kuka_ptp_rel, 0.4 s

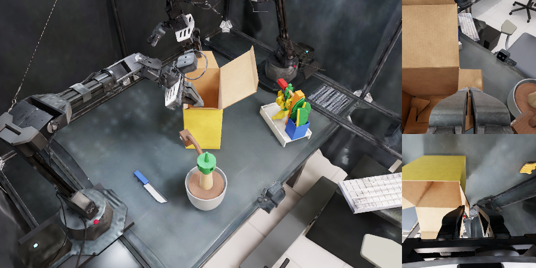R joints -27 18 -25 10 116 21, 137 -121 252, -30 -22 -93, 69 -72 -5, 26. L joints 15 -7 20 -49 59 80, -40 51 253, -55 -52 -65, -68 73 0, 0. Camera -510 512 918, 45 -44 -78, -71 -71 0

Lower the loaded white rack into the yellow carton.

R: PTP_REL {A1 1.82, A2 -8.29, A3 4.97, A4 -3.76, A5 -7.92, A6 -0.28}
R: GRIP(26.0)
L: PTP_REL {A1 0.91, A2 1.21, A3 -7.87, A4 2.29, A5 5.28, A6 -4.90}
